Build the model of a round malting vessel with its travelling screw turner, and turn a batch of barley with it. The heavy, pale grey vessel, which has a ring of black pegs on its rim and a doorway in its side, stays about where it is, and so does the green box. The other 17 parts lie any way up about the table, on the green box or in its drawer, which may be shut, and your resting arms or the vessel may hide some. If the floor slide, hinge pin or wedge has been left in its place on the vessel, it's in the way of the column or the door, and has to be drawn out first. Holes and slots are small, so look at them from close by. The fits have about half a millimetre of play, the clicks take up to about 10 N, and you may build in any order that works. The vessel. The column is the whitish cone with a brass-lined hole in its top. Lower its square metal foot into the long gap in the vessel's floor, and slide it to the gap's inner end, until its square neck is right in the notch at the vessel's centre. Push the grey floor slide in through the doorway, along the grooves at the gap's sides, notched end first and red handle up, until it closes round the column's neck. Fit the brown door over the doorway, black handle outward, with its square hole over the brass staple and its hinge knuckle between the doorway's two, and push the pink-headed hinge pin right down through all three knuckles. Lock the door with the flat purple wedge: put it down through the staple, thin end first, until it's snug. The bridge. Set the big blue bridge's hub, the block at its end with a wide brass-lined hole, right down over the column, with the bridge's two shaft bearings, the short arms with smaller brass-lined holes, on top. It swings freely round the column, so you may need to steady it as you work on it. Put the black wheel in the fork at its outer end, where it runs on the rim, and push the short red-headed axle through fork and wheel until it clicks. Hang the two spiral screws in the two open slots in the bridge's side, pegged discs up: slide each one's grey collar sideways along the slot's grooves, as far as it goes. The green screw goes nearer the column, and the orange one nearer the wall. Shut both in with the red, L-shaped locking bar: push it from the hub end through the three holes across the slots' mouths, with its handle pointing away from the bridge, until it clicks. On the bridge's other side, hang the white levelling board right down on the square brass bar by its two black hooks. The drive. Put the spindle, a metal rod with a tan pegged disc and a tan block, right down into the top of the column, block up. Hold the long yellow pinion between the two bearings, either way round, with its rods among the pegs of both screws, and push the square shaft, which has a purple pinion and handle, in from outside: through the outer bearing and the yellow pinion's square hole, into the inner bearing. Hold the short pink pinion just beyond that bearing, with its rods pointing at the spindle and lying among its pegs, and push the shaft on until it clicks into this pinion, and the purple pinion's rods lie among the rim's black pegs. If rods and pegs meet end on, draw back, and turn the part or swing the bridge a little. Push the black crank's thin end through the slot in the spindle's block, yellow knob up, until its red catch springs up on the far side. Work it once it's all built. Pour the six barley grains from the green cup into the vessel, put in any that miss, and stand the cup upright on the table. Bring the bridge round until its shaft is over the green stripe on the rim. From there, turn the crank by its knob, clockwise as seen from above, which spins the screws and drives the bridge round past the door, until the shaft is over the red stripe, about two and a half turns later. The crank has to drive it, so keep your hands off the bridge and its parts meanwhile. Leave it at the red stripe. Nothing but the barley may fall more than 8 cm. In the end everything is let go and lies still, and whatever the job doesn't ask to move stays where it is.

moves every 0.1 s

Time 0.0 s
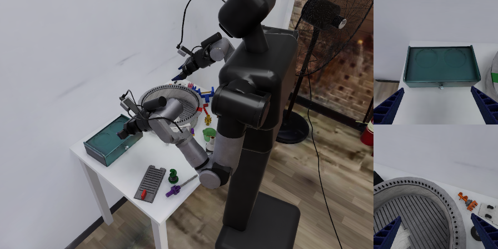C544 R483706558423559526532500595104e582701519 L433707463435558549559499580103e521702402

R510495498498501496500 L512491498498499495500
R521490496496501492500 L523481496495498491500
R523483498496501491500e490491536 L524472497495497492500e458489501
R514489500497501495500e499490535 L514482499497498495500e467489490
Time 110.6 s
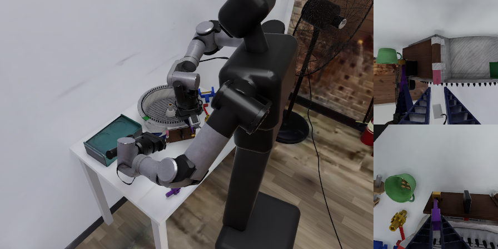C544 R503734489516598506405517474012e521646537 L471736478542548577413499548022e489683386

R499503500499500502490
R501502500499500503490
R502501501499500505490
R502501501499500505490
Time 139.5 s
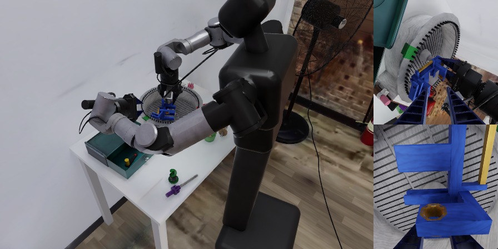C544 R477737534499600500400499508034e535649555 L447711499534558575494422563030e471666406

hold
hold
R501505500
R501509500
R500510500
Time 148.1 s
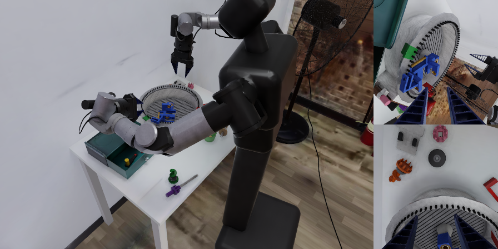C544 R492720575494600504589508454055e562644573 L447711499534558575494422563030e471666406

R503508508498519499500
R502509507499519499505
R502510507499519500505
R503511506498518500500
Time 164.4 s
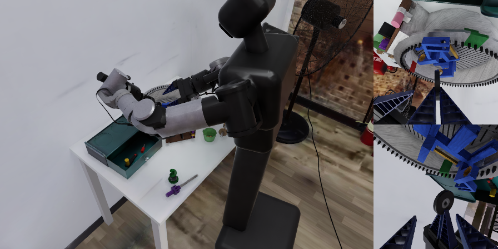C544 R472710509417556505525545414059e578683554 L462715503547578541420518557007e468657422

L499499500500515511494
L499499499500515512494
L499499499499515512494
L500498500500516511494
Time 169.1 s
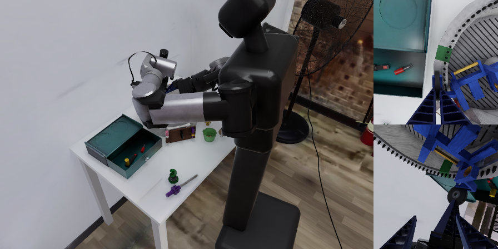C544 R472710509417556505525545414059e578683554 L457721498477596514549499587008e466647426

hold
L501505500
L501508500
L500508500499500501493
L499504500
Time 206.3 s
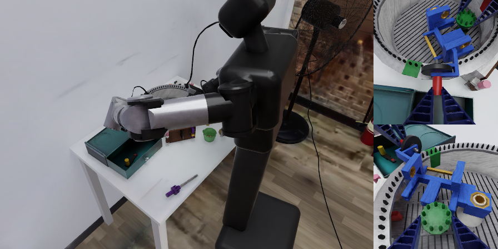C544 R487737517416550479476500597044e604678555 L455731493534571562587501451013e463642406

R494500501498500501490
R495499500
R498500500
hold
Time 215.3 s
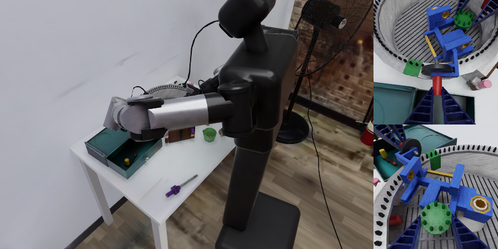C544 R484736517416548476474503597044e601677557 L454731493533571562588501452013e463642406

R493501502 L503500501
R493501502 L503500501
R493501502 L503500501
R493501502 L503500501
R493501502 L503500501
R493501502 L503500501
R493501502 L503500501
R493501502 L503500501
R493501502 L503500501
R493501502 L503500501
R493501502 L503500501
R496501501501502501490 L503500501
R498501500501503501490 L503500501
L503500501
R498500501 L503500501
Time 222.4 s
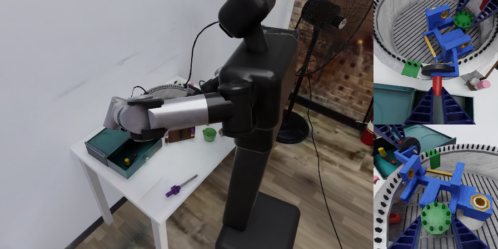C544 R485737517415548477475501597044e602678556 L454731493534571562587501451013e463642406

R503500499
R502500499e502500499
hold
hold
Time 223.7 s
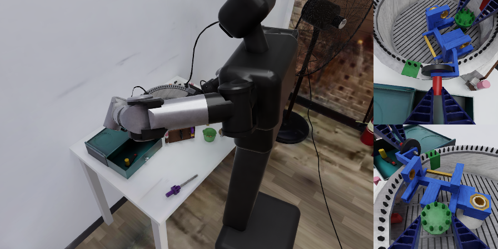C544 R486736517415548478475501597044e604678555 L454731493534571562587501451013e463642406

R500502500
R500502500
R500502499
R500501499
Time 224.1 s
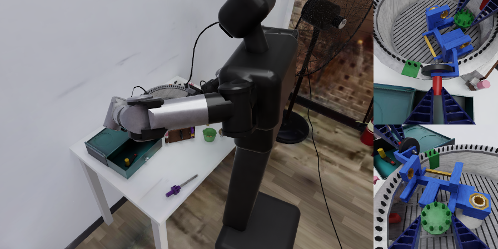C544 R486737518415547478476501597044e604678555 L454731493534571562587501451013e463642406

R499499499
R497499499
R495499499
R496500499
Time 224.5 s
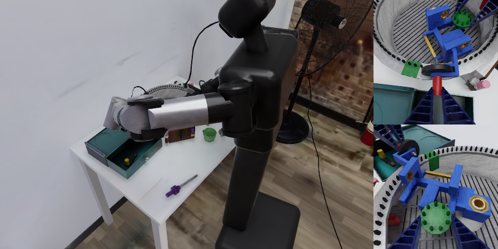C544 R485736518415547478476501597044e603679555 L454731493534571562587501451013e463642406

R496500499
R494500500
R494500500 L502500501
R500500500
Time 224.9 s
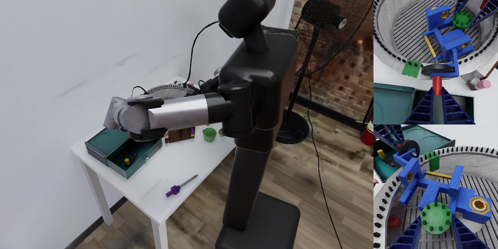C544 R484736517415548478475501597044e602679555 L454731493534571562587501452013e463642406

R500500500
L502500501
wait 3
R502500500
R504501500
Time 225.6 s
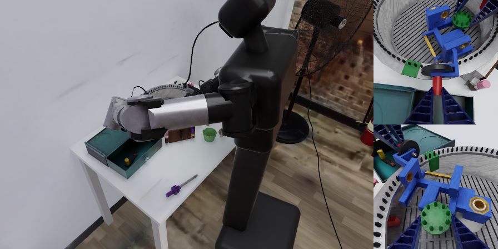C544 R484736517415547478475501597044e602679555 L454731493534571562587501451013e463642406

R504501500
R503501500
hold
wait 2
R503500501
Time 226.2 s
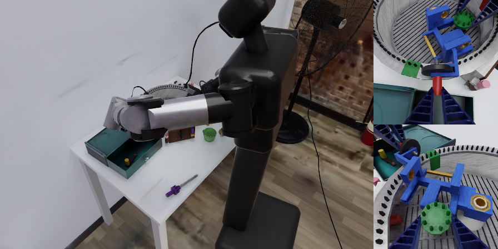C544 R485737517415547478476501597044e603679555 L454731493534571562587501451013e463642406

R505500501501500499490
R505500501
R502501500
R501503500
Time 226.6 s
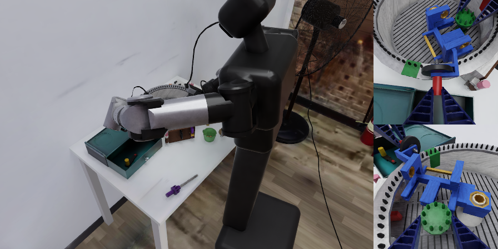C544 R486737517415548478476501597044e604678555 L454731493534571562587501451013e463642406

R500502500
hold
hold
hold
R500500499499500500514
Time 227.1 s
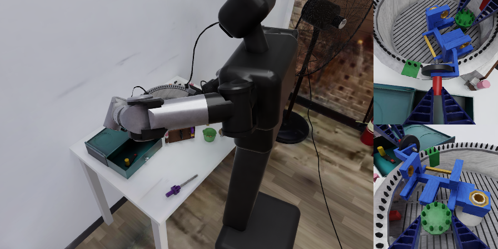C544 R486737518415548478476501597044e604678555 L454731493534571562587501451013e463642406

R500500499499500500508
R500501499500500499505
hold
hold
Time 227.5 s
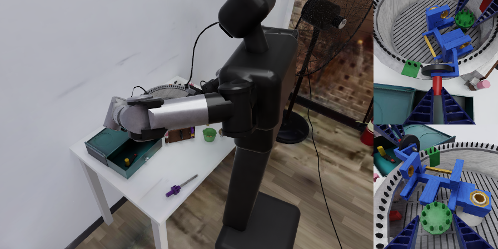C544 R486737517415549478476501597051e604678555 L454731493534571562587501451013e463642406

hold
hold
R500498500
R500496501
R500497502
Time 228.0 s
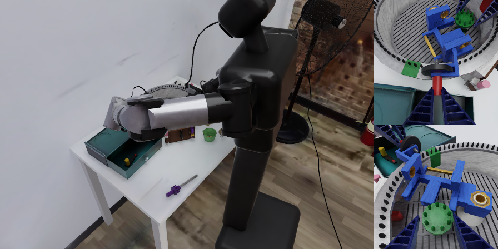C544 R487737517416549478475502597051e604678555 L454731493534571562587501451013e463642406

R500499502
R500499502500500501460
R499499502500500501460
R500501503501500500460
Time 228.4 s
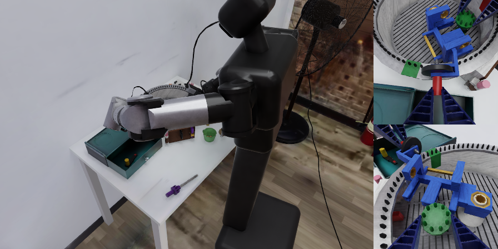C544 R487737517415548477475502597044e604678555 L454731493534571562587501451013e463642406

R500500502501500500460
R500500502501500500460
hold
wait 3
R500498500
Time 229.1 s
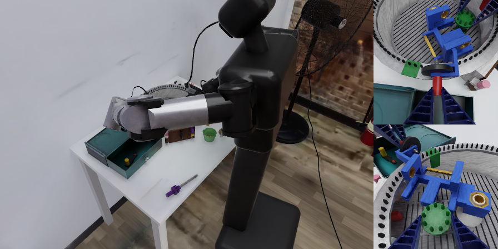C544 R487737517415548478475501597044e604678556 L454731493534571562587501451013e463642406

R500497499
R497497498
R495498498
R496499498
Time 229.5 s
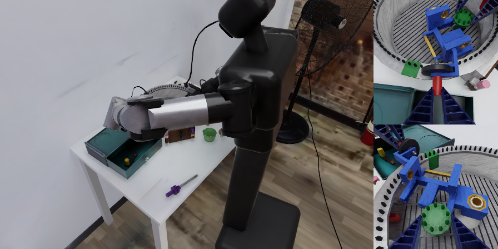C544 R486736518415549478475500597044e603677556 L454731493534571562587501451013e463642406

R499500497
R500500496
R500500496
R500500496
R500500496
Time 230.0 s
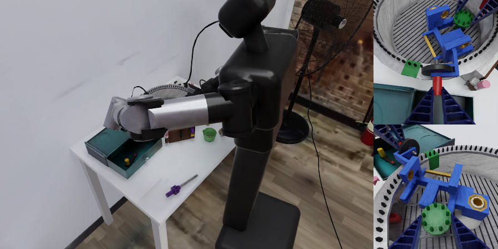C544 R485736518415549478475500597044e603678556 L454731493534571562587501451013e463642406

R500500498
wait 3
R499499500498500500490
R497499500496500501490
R498501502
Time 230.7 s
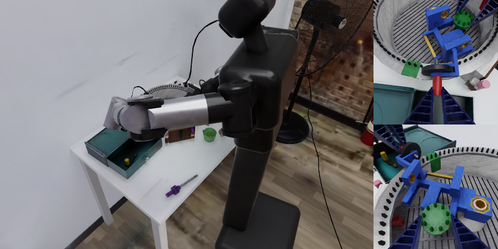C544 R485736517415547476475503597044e602678556 L454731493534571562587501451013e463642406

R500501501
hold
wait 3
R498500501
R496500501
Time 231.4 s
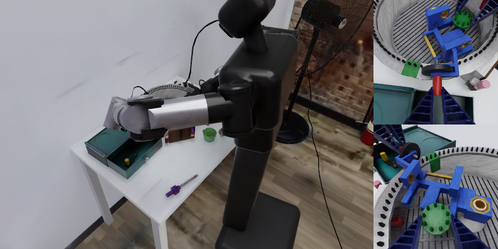C544 R484736517415547476475504597044e602678556 L454731493534571562587501451013e463642406

R497501501
R496500501
R494500501
R495499500
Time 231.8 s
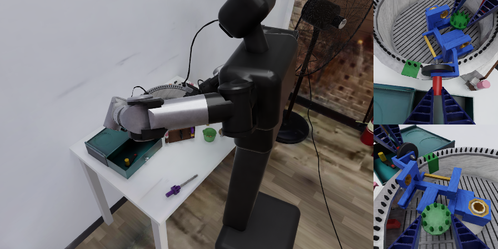C544 R483736518415547476475504597044e600678557 L454731493534571562587501451013e463642406

R498500499
hold
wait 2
R494499500
R490499501
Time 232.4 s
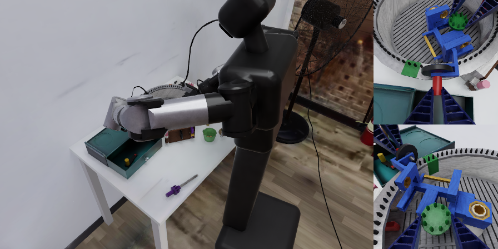C544 R481736518415547476475504597044e599678557 L454731493534571562587501451013e463642406

R489500501
R488499501500500499490
R489499501
R491499501
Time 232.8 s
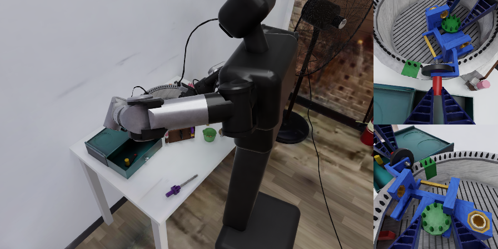C544 R477736518416548476475504597044e595678558 L454731493534571562587501451013e463642406

R493500501
R495500500
R496500500
R495500500
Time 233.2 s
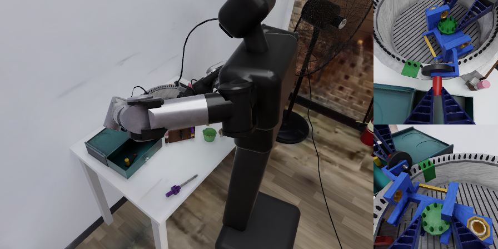C544 R475736518415548476475504597044e593679558 L454731493534571562587501451013e463642406

R494500501
R494500501
R497500500
hold
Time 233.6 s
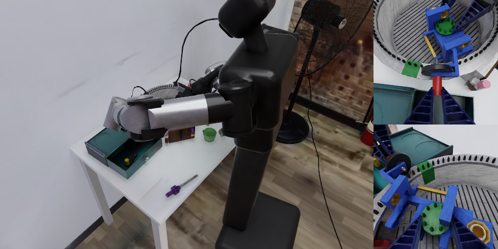C544 R474736518416548476475505597044e591679558 L454731493534571562587501451013e463642406

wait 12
R500500500
R500500500500500500514
R500500500500500500509
R500500500500500500507
hold
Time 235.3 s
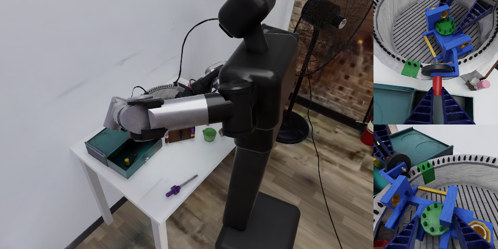C544 R474736518416548476475505597053e592678559 L454731493534571562587501451013e463642406

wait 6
R511494504
R521487507
R518474516
R510462522501499500500
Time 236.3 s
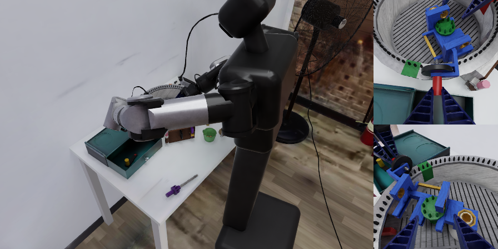C544 R480729523416548476475505597053e597670563 L454731493534571562587501451013e463642406

R503457530502498500500
R499457533502498500500
R497469535504498499500
R498482534504498499500
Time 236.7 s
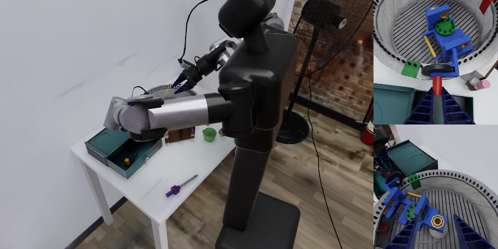C544 R480714536417550475472503596053e596650573 L454731493534571562587501451013e463642406

R500489535504498499500
R500495522503499499500
R499499523503499498500
R500501530504498497500
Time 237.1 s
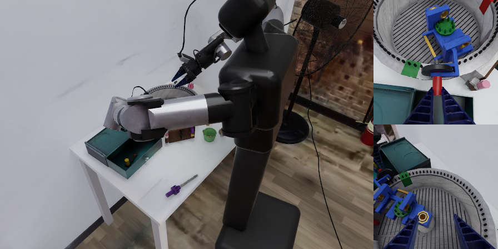C544 R481712546419553474470500595053e592637576 L454731493534571562587501451013e463642406

R499500534505498498500
R500500524504499499500
R501500515
R501503521503500498504
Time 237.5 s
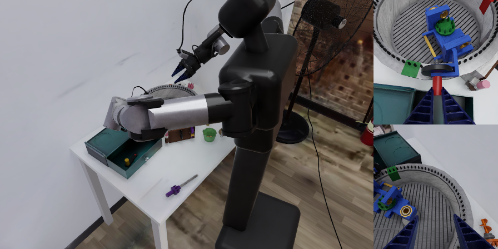C544 R480712555420555476468496595053e586626576 L454731493534571562587501451013e463642406

R500508531504499496500
R500510540507498495500e477481497
R501506526506498497500
R500509523505499498500
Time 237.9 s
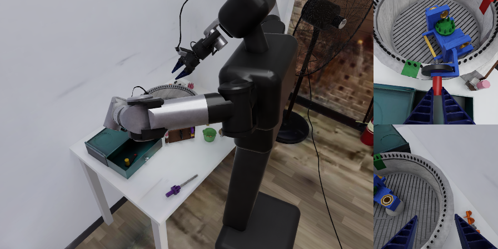C544 R481716566424561478466492594056e579621576 L454731493534571562587501451013e463642406

R500514526505499496500
R500517534506500495500
R500510520504500498500
R501515519504501497500
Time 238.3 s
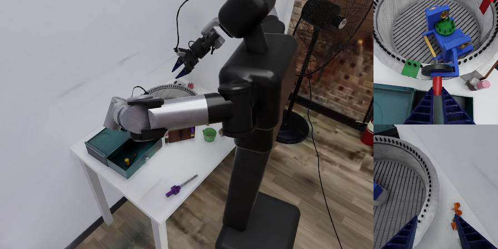C544 R481721576427566482465487593056e575623576 L454731493534571562587501451013e463642406

R500520524505501496500
R501525528506501495500
R503516517503501497500
R502519513503500497500
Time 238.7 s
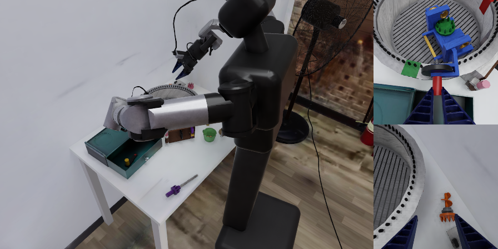C544 R481729585430571487466483593056e571627575 L454731493534571562587501451013e463642406

R501526517504501497500
R501529517504501497500e493524499
R501519513502502498500e498518500
R500515509502501498500
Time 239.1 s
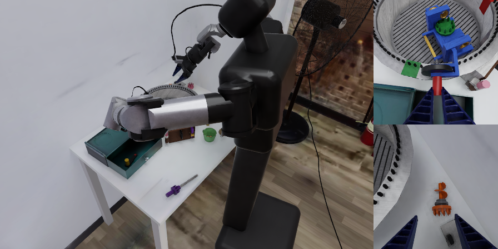C544 R481738590433574491466481592056e568634575 L454731493534571562587501451013e463642406

R500516509502501498500
R501516508502501498500
R501513507
R500510505e502512499
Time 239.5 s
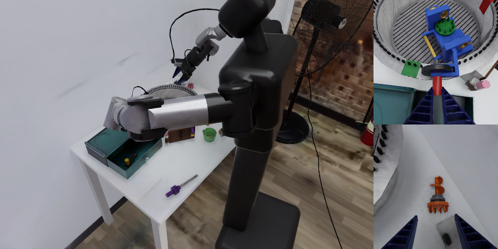C544 R481744593434575493467479592056e565639574 L454731493534571562587501451013e463642406

R501508504501501499500e503511500
R500506503
R499505502
R501506503
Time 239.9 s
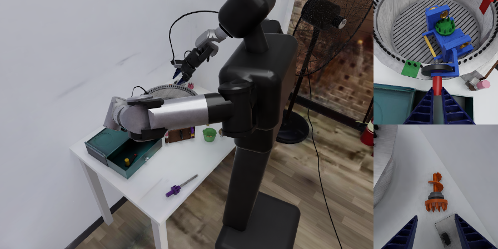C544 R481746594435576494467479592056e566642574 L454731493534571562587501451013e463642406

R501506503501500499500
R500506502
R500504501
R501502501
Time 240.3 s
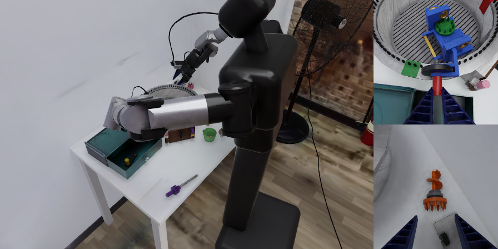C544 R481748595435576495467478592056e564644573 L454731493534571562587501451013e463642406

hold
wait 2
R496507499
R493512499
R493511499
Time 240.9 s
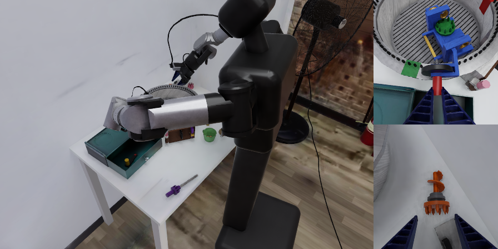C544 R479751595436576495467478592056e562646572 L454731493534571562587501451013e463642406

R495508501
R495507500
R495506500
R496505500
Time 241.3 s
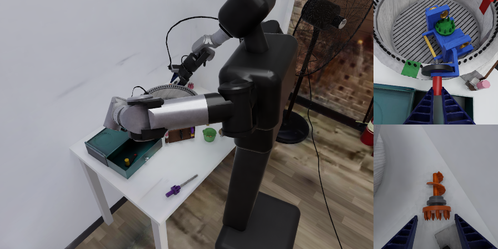C544 R477754595436576495467478592056e560650571 L454731493534571562587501451013e463642406

R497504501
R497504500
R496504500
R496505500
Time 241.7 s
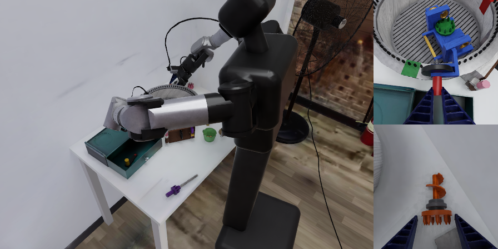C544 R475755595436576495467478592056e558652569 L454731493534571562587501451013e463642406

R498503500
hold
hold
R500499501500500500460
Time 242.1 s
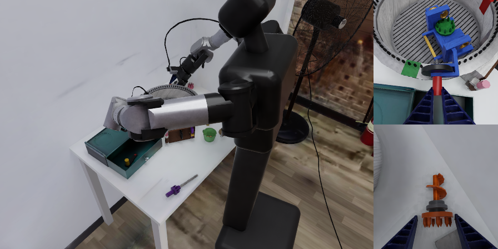C544 R475756595436576495467478592050e558653569 L454731493534571562587501451013e463642406

R500499501500500500460
R501500501500500499460e504502501
R500500501500500500460e504502501
R500500501500501501460
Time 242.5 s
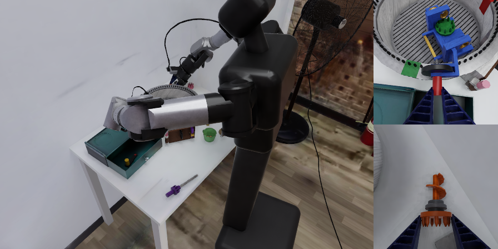C544 R475756595436576495466478592045e558653569 L454731493534571562587501451013e463642406

hold
hold
hold
hold
